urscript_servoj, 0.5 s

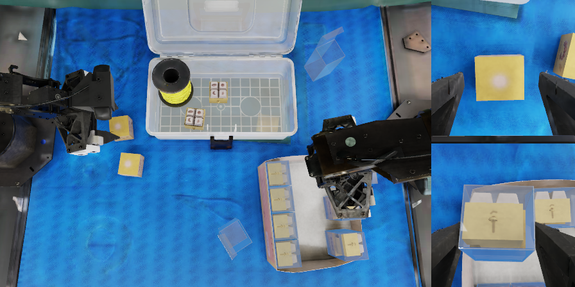R joints 14 3 20 6 98 -172, -75 -228 163, 2 -51 -86, -100 -6 2, 51. L joints 7 -27 64 0 29 0, 31 224 82, 5 -41 -91, -99 -12 0, 56. Camera -138 10 678, 20 0 -98, 1 -100 0
servoj([0.2358, 0.0443, 0.3444, 0.1085, 1.7102, -2.9961]) # right
rq_move(48) # right
servoj([0.1258, -0.4741, 1.1100, -0.0045, 0.5144, 0.0009]) # left
rq_move(28) # left

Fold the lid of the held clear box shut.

servoj([0.2363, 0.2644, 0.3204, 0.1068, 1.7523, -3.0452]) # right
rq_move(93) # right
servoj([0.1334, -0.4536, 1.1174, -0.0032, 0.5097, 0.0007]) # left
